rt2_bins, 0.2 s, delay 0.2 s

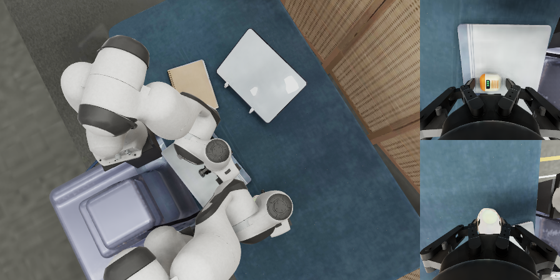R 318 -213 112, 0 0 -100, -100 8 0, 49. L 247 -4 33, 0 0 -100, -98 -21 0, 77. Camera 157 -130 1369, 8 16 -98, 89 -45 0

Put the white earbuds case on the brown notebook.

0 128 128 128 128 128 128 227 128 128 128 128 129 128 156
